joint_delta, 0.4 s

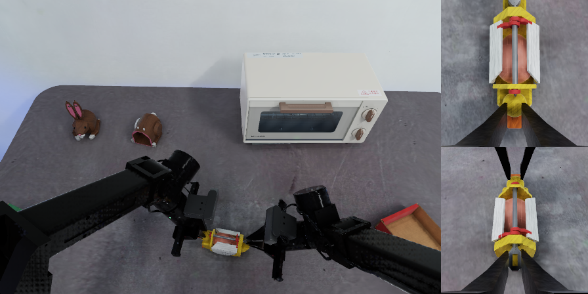R joints 22 86 38 -7 -39 -45, 263 -82 57, 15 76 -64, 98 -20 -1, 11. L joints -34 108 77 -47 24 67, 288 31 56, -9 -42 -90, -98 21 0, 15. Camera 3 -5 739, 62 -1 -79, -1 -100 1

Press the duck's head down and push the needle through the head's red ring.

R515508507512511513489 L498506499506492501499
